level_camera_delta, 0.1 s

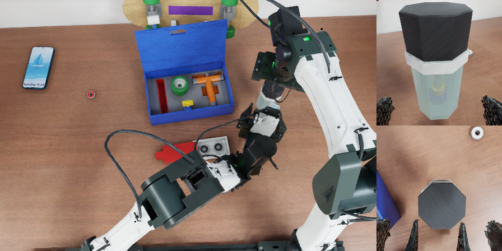R 222 710 413, 11 94 32, 95 -1 -30, 81. L 209 822 366, 34 19 92, 94 2 -35, 78. Camera 891, -1 93 37, 100 1 0

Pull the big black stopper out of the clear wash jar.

R501506501501502502501 L499504499501497497501
